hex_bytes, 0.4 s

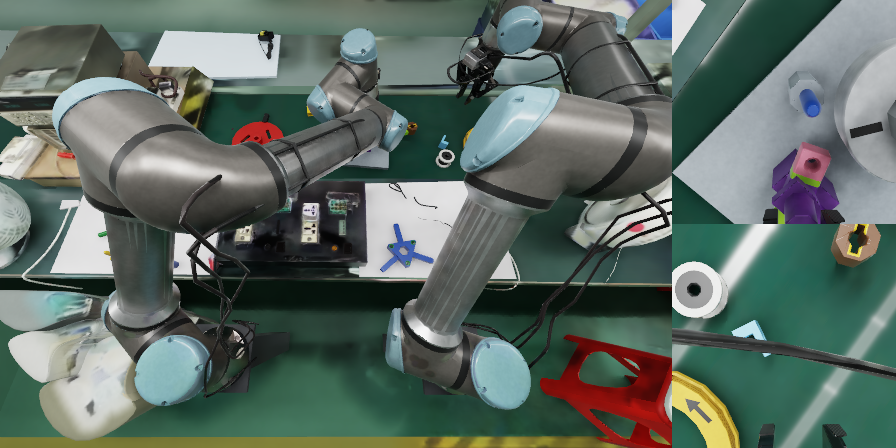R 417 600 689, 0 100 0, -58 0 82, 30. L 107 647 592, 19 97 16, -63 0 78, 27. Camera 753, 0 93 38, 100 0 0

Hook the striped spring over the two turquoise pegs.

800800800800800800AA17B07FD6E8800800800AEA
